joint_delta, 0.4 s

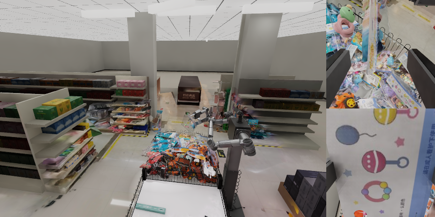R joints 148 -52 -92 -104 67 81 61, 583 -336 633, 82 51 -26, 3 -50 -87, 70. L joints -156 -108 155 -90 -37 68 -44, 489 -197 620, 35 -77 -53, -81 -53 25, 45. Camera 668 1935 1596, 14 -93 -34, -99 -15 0

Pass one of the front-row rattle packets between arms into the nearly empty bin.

R523495498474495528537485 L520484478498519523517499
